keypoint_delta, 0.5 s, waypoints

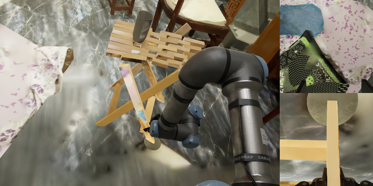R 281 1043 643, -56 82 12, -22 -1 -97, 20. L -488 288 204, -20 88 43, 91 1 41, 88. Camera 1169, 18 75 64, 97 -23 0

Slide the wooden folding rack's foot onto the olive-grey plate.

R499510494495498486504499524
